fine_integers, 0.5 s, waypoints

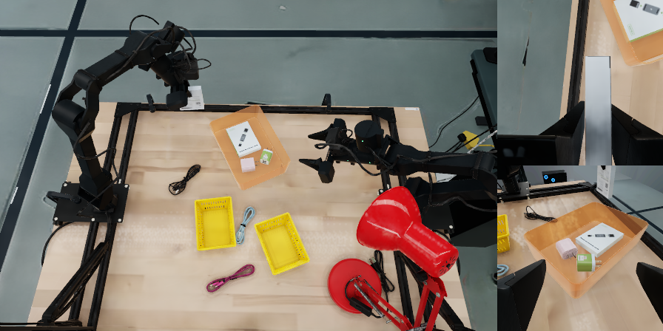R 139 -156 153, 31 86 -40, 94 -33 0, 79. L 333 215 155, 11 -35 -93, -99 -10 -7, 16. Camera -336 7 1023, 43 1 -90, 2 -100 0
13929,-15578,15289,-18021,-12761,-11767,7869,33291,21460,15454,21484,-19694,4719,1573

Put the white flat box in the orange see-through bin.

13916,-15566,15297,-18010,-12769,-11773,7940,28297,7891,18550,25042,-17738,7203,64
